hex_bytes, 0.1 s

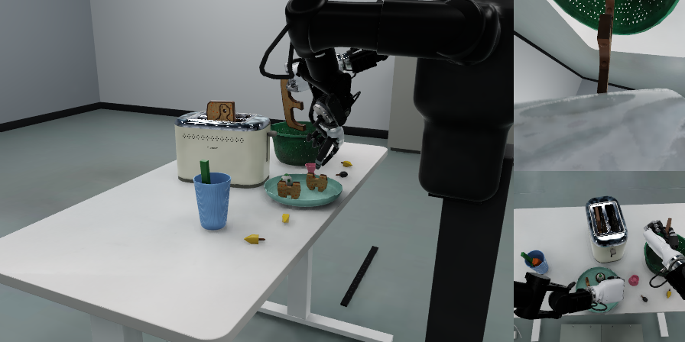R 102 188 1442, -38 44 81, -76 34 -55, 10, tips -45 127 182, -48 161 201, -49 123 148, -68 130 137, -88 137 128. L 165 374 1193, -15 99 7, 47 1 88, 28, tips 36 112 189, 39 177 200, 43 125 148, 65 130 141, 85 134 133. Camera 403, 0 31 95, 100 0 0

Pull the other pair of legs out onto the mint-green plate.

87A865842800800800FFF800800800800800800800800800800800800800800800800800800800800800A2F800800800800800800800800800800800800800800800
